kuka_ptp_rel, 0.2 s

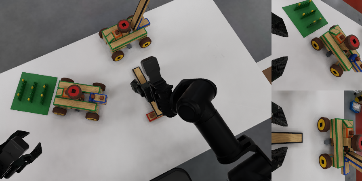R joints -14 -13 9 -106 -47 69 -38, 537 -185 49, 64 1 -76, 0 -100 -1, 48. L joints -20 66 -33 -117 16 40 -37, 480 257 101, 43 -39 -81, -88 -37 -29, 46. Camera 221 -8 1004, 28 -13 -95, -43 -90 0

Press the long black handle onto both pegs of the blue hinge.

R: PTP_REL {A1 -1.95, A2 -0.53, A3 2.32, A4 5.43, A5 2.43, A6 -3.90, A7 3.01}
R: GRIP(47.5)
L: GRIP(47.3)
